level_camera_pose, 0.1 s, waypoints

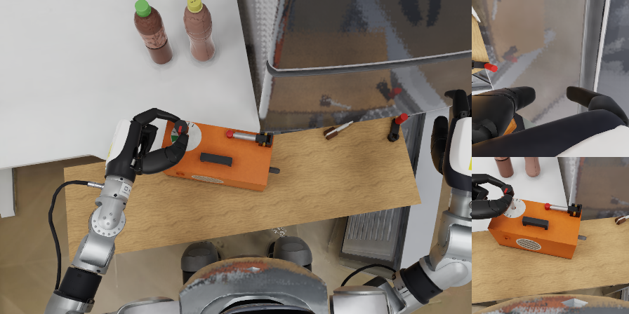R 374 610 220, 1 60 80, -4 -80 60, 38, tips -19 95 190, -19 148 198, -18 100 111, -38 101 108, -57 106 101. L -114 709 212, 90 17 41, -42 3 91, 26, tips 10 101 190, 12 142 195, 12 102 112, 31 108 109, 50 113 101. Camera 891, 0 98 21, 100 0 0
R594652305501560580496420560038t500500500i500500500m500500500r500500500l500500500 L472677303590517541458503591026t500500500i500500500m500500500r500500500l500500500

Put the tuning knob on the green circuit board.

R593653305500561579496421561039t500502499i500499500 L472680303590517541458503591000t500499500
